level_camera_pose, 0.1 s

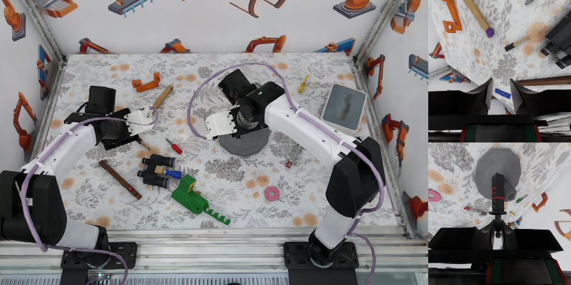R 127 776 519, 0 92 40, -30 -38 88, 14. L -293 845 516, 11 86 49, 34 43 -83, 42. Camera 948, 1 87 50, 100 -1 0
R532694380500592540470462588014 L427711379511586549534543417042

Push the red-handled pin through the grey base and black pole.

R534685383517588544450469581000 L431711376514592536510535407041
